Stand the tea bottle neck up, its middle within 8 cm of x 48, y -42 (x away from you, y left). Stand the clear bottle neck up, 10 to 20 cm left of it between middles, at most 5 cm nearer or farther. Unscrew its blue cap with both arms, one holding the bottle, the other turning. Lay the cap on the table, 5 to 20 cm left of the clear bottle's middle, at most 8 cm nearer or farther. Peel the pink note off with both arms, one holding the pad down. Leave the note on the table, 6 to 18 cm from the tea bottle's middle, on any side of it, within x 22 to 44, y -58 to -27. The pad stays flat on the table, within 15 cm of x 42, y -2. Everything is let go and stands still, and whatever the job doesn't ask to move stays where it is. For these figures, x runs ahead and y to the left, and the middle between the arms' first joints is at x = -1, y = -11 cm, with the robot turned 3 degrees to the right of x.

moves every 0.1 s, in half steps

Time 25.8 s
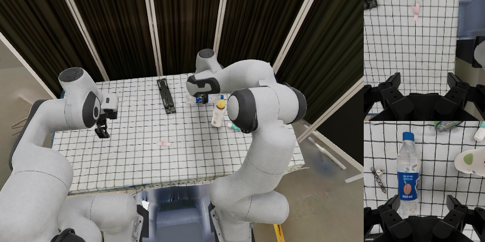C560 R522752432499600503510503401085e554628334 L415700356500600501508501400085e426616237

R534522550493504539500
R531518544496504534500
R525516539496502530500
R519510528497502522500
R517506526498502518500
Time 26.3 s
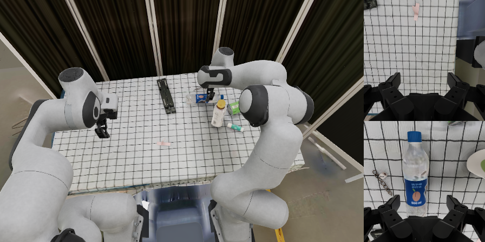C560 R526756438479598500508502400085e564634339 L415700356500600501508501400085e426616237

R515504522496500516500
R516500518496500514500
R518500514496500514500
R523500513494500513500
R521500509495500511500
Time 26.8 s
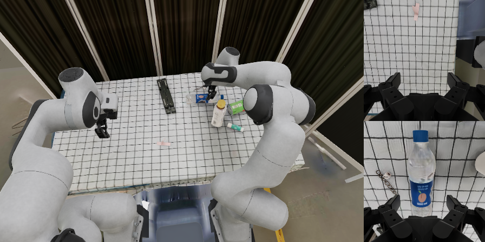C560 R527757441471596500506502400085e568638342 L415700356500600501508501400085e426616237

R521500509495500509500
R521500507495500511500
R518496504495500507500
R516494500495498505500
R514492498
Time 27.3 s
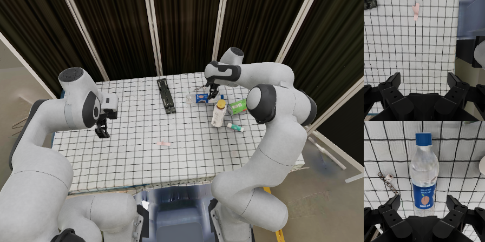C560 R528758443466594500506502400085e570640343 L415700356500600501508501400085e426616237

R513492495
R513492495
R515492496
R514492498
R512494497
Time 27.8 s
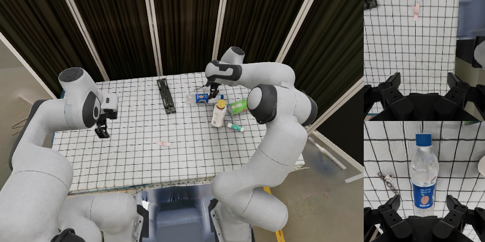C560 R528758443466594499506501400085e571640343 L415700356500600501508501400085e426616237

R508496497
R508496497
R508496497
R508498497
R506498497
R506498497
R506498497
